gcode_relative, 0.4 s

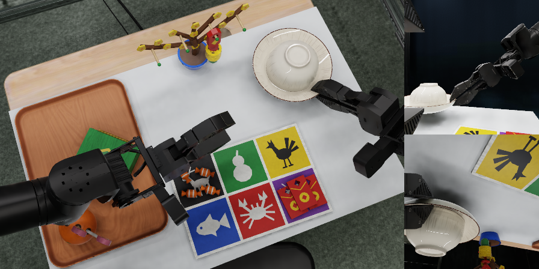R 475 -227 56, 57 56 -60, 43 42 80, 10. L 370 -29 162, 50 -86 0, 0 0 -100, 108. Camera 150 39 877, 26 0 -96, -1 -100 0

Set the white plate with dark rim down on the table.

T1 G91 G1 X-0.2 Y-0.2 Z-14.7 A0.0 B0.0 C0.0 S0.0
